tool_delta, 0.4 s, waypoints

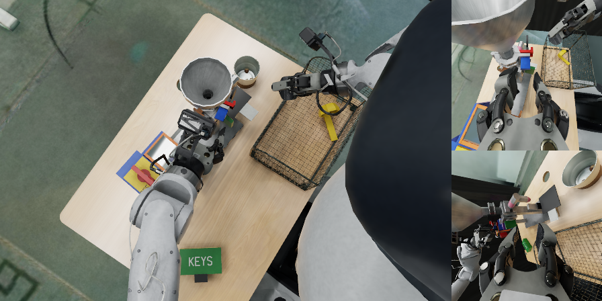R 130 864 336, -86 50 8, 50 83 22, 37. L -26 806 214, 37 47 80, 91 -1 -41, 29. Camera 1107, 0 98 20, 100 0 0

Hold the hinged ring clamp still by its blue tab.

R497432542543478521501 L500500500500500500501
